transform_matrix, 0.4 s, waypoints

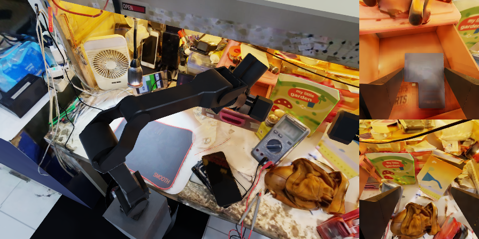R 348 -225 280, 77 1 -63, 2 -100 1, 86. L 387 73 186, 67 -10 -73, -10 -99 4, 65. Camera -95 4 720, 50 30 -81, 49 -87 -2
right matrix: 0.633 0.022 0.774 0.348 0.022 -1.000 0.011 -0.225 0.774 0.010 -0.633 0.280; gripper: 0.086
left matrix: 0.731 -0.101 0.675 0.387 -0.046 -0.994 -0.100 0.073 0.681 0.042 -0.731 0.186; gripper: 0.065

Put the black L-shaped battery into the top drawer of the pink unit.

right matrix: 0.632 0.022 0.774 0.348 0.022 -1.000 0.011 -0.225 0.774 0.010 -0.633 0.281
left matrix: 0.730 -0.102 0.676 0.387 -0.046 -0.994 -0.100 0.073 0.682 0.042 -0.730 0.186; gripper: 0.080
